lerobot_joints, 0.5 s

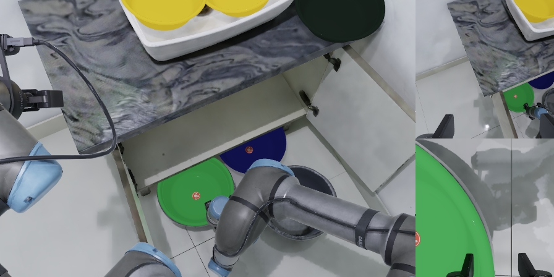R joints -37 -209 -59 4 88 121, 426 16 -673, 9 3 -100, -92 -37 -10, 50. L joints -47 -54 -110 -85 72 40, 376 358 431, 49 -1 -87, -1 -100 1, 87. Camera -49 79 1160, 41 -3 -91, -8 -100 0
{"right_j1.pos": -37.3, "right_j2.pos": -208.7, "right_j3.pos": -59.0, "right_j4.pos": 3.9, "right_j5.pos": 87.5, "right_j6.pos": 120.8, "right_grip.pos": 58, "left_j1.pos": -46.6, "left_j2.pos": -53.7, "left_j3.pos": -110.3, "left_j4.pos": -85.0, "left_j5.pos": 71.6, "left_j6.pos": 40.1, "left_grip.pos": 100}

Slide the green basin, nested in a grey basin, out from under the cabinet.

{"right_j1.pos": -36.6, "right_j2.pos": -206.8, "right_j3.pos": -63.0, "right_j4.pos": 2.3, "right_j5.pos": 89.9, "right_j6.pos": 121.6, "right_grip.pos": 57, "left_j1.pos": -46.6, "left_j2.pos": -53.7, "left_j3.pos": -110.3, "left_j4.pos": -85.0, "left_j5.pos": 71.6, "left_j6.pos": 40.1, "left_grip.pos": 100}
